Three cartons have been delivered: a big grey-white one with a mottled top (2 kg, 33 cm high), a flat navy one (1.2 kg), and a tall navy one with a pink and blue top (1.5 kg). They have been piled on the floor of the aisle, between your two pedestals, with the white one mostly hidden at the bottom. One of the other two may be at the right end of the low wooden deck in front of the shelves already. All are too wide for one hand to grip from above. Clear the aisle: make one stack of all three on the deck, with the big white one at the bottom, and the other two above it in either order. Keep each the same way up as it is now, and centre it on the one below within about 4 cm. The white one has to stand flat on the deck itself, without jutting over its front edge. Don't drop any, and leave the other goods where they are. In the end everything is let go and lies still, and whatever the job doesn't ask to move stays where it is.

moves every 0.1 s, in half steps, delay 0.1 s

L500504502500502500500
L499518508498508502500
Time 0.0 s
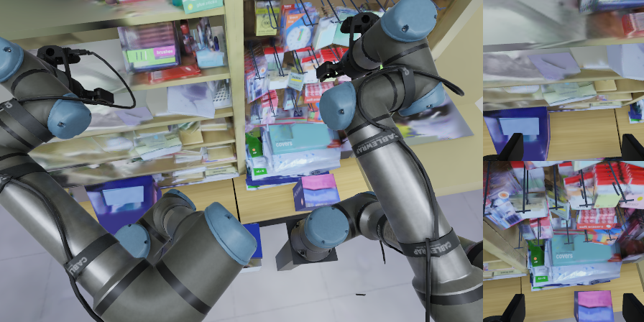C562 R568636389496587549600502505088 L392641373496589545600500509087

L500540516494520503500
L503564527489530505500
L506584533487540507500
L514604536487548509500
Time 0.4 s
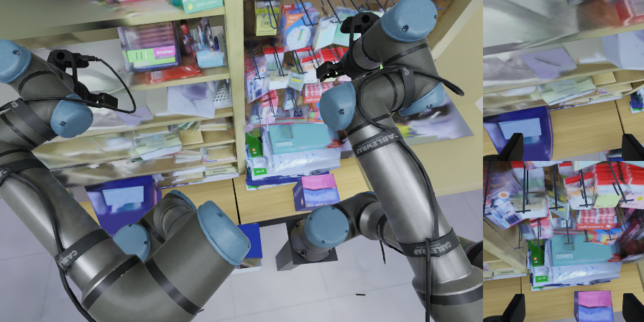C562 R568636389496587549600502505088 L392649376499591542600503495087

L522622535485556508500
L533638534485564508500
L543652529483570508500
L556662520483576508500
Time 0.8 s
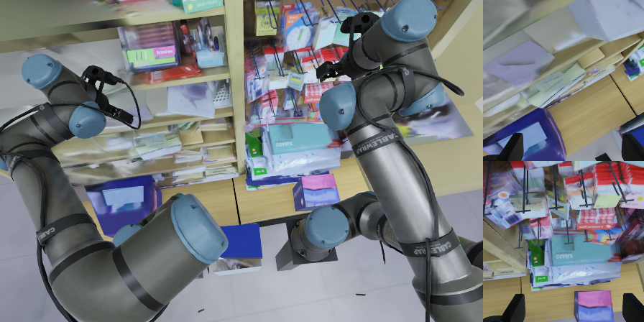C562 R568636389496587549600502505088 L396671382508594532591506459087

L570668508483578508500
L577670492485582506500
L585668477485582504500
L589664461484584502500
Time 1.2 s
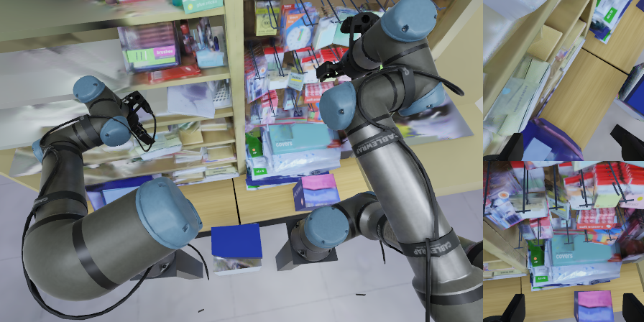C562 R568636389496587549600502505088 L409702383515598516560504420087

L590656448484582502500
L588646433486582500500
L583632425488576501500
L575618418488572499500
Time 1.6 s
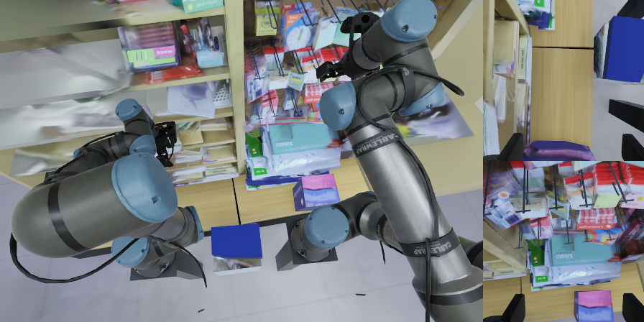C562 R568636389496587549600502505088 L425730373518598497511495401087

L566604415488566497500
L556588416488560497500
L547570425490552497500
L535554435492542497500
